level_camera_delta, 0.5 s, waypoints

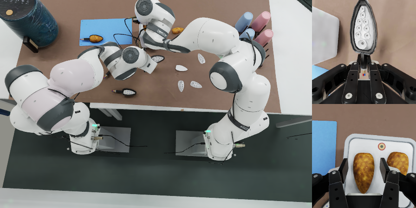R -50 993 733, -2 89 46, 100 -1 7, 57. L -44 1072 528, 17 91 38, 14 36 -92, 15. Camera 1145, 0 97 24, 100 0 0

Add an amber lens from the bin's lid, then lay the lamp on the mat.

R500509498500502501501 L500500500500500500485
